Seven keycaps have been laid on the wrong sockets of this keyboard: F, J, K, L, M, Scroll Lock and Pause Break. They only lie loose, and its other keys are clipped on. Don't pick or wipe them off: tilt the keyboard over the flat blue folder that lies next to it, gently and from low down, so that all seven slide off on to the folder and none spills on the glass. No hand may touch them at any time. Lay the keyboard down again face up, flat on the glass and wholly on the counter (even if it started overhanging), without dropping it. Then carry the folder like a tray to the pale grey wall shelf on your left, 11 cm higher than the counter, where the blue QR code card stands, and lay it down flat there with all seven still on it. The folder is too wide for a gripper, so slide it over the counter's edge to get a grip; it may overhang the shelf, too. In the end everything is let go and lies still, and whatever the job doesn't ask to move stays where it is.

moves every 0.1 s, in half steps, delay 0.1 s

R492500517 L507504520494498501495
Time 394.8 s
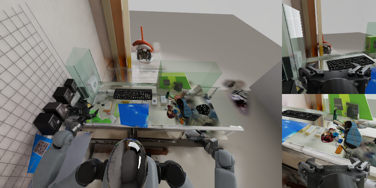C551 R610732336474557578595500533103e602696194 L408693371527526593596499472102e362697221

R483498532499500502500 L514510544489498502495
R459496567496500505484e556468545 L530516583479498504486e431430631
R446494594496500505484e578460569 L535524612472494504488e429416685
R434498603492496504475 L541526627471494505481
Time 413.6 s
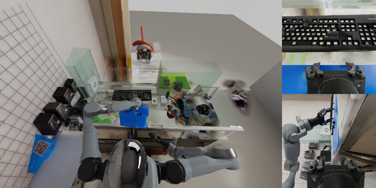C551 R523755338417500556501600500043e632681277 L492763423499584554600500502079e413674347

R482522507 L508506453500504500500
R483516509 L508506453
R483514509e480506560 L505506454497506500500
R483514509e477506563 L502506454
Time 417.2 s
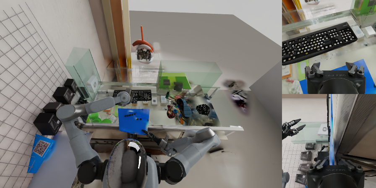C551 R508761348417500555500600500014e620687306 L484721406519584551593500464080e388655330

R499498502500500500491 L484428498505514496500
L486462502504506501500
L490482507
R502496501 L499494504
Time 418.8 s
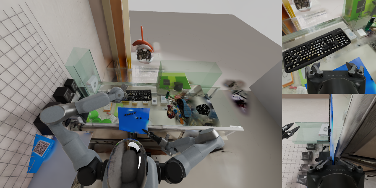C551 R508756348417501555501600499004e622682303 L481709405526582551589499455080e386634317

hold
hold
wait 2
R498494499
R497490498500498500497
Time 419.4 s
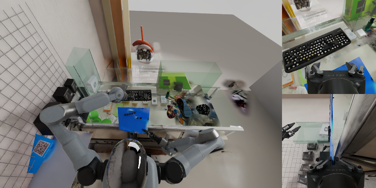C551 R508755348417501555500600499004e622682303 L481709405526582551589499455080e386634317

R490480493500496500497
R486470492500494500497
R480456490500490500497
R477448487500490500497e519476462
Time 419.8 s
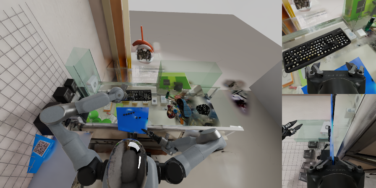C551 R506750347415501552501600499004e623678301 L481709405526582551589499455080e386634317

R468438483502488501497e520478455
R463430482500486503497
R451434478502482501497
R447446474502480501497
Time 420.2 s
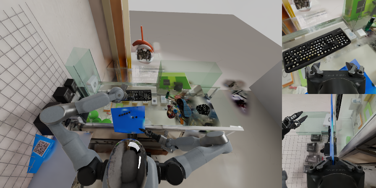C551 R499739343410501544501600499004e626673295 L481709405526582551589499455080e386634317

R439458468502476501497
R433464469502474501497e484494531
R425470466500472500497e480502540
R422472463500472500497
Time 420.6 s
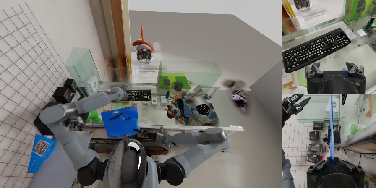C551 R487731337404501528501600500004e622670301 L481709405526582551589499455080e386634317

R416476461500472500497
R415480460500472500497
R418486460500470500497e452516566
R419490461500470500497e451524561
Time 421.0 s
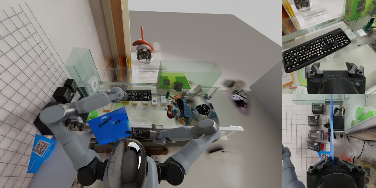C551 R470727329400501508501600500004e614669314 L481709405526582551589499455080e386634317

R421492462502474501497
R422496461502474501497
R425500453499472502497
R425502453500472500497e434530553
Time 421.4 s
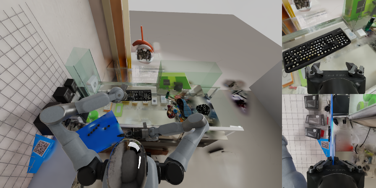C551 R455725320401500488500600500004e602672327 L481709405526582551589499455080e386634317

R425502450500472500497e432534549
R426500451499474502497
R428502450500474500497
R429502451500474500497
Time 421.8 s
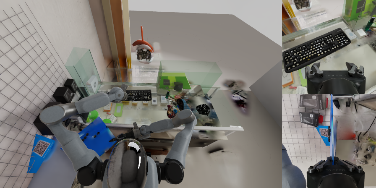C551 R440726310405500468500600500004e587677337 L481709405526582551589499455080e386634317

R433502456500478500497
R433504462500480500497e427534527
R440504467499482502497e434538520
R442500474499484502497
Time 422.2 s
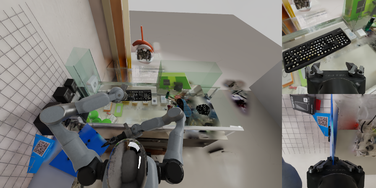C551 R428727300412501453501600500005e571680344 L481709405526582551589499455080e386634317

R449502478500486500497
R451500482500488500497
R453506486499490502497e450532507
R451510488499490502497e449536504
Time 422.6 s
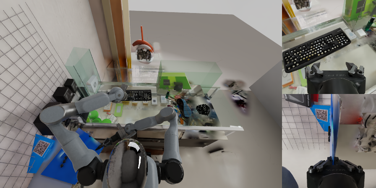C551 R418728295417501444501600501005e559684346 L481709405526582551589499455080e386634317

R460512492499494502497
R471512498
R486514499
R494514498
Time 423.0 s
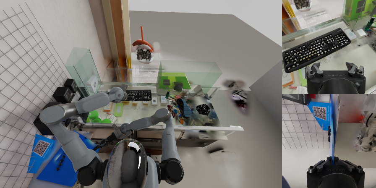C551 R412731294419501441500600501005e552689347 L481709405526582551589499455080e386634317

R497512498
R497508500
R497504500
R498504499
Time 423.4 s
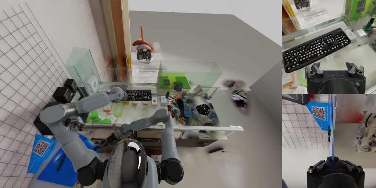C551 R412733294419500441500600501005e551691347 L481709405526582551589499455080e386634317

R497502498
R497502498
R498502499
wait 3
R500502500500498500516
R500502500500498500516
R502502501501500498528
R506502502501500498519
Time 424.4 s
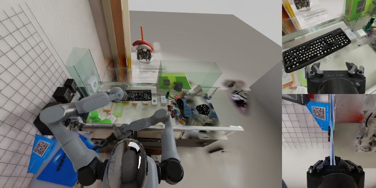C551 R411733294420500441500600500019e551691347 L481709405526582551589499455080e386634317

R516500509500500500513
R522500517500500500505
R538502529500500500507
R551502539500500500506
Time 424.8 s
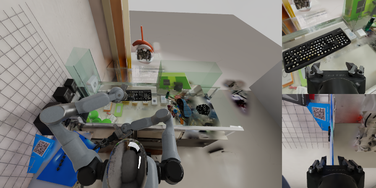C551 R415732296420500441499600500036e554689347 L481709405526582551589499455080e386634317

R556498545501500498509e538462499
R554488541501500498506e534452498
R548468536501500498510
R546452532501500498507
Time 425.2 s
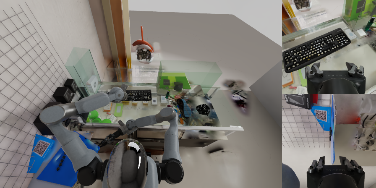C551 R425730304420500441500600500046e562683346 L481709405526582551589499455080e386634317

R540432530500500500511
R535418527500500500508
R525434519502500501508e523436487
R519454512e512448491
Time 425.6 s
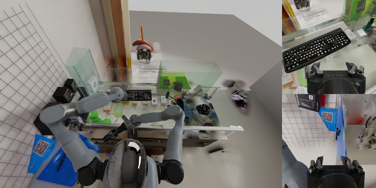C551 R432717310419500441500600499057e569673344 L481709405526582551589499455080e386634317

R512482504
R506496502
hold
hold
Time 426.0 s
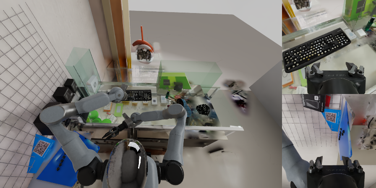C551 R434713311419500441499600500060e571667343 L481709405526582551589499455080e386634317

hold
hold
hold
hold
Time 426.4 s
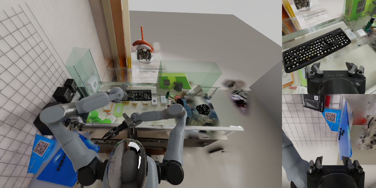C551 R434713311419500441500600500060e571667343 L481709405526582551589499455080e386634317

hold
hold
hold
hold
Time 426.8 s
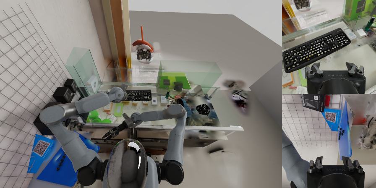C551 R434713311420500441500600500060e571667343 L481709405526582551589499455080e386634317

hold
hold
hold
hold
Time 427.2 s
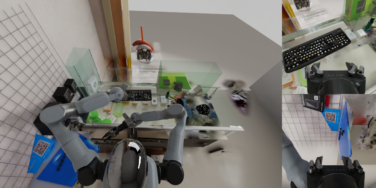C551 R434713311420500441500600500060e571667343 L481709405526582551589499455080e386634317

done
